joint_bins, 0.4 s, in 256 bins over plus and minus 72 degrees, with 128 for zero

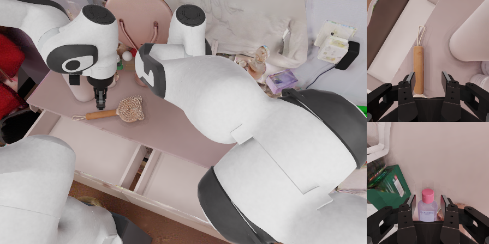R joints -110 -56 148 -82 42 145 99, 557 246 233, 21 20 -96, -84 54 -7, 41. L joints -80 -40 100 -148 72 122 160, 372 440 246, -12 23 -97, 89 46 0, 43. Camera 10 44 951, 45 14 -88, 30 -95 0

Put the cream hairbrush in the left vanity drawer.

130 117 123 137 138 125 125 124 121 121 139 126 139 130 118 130
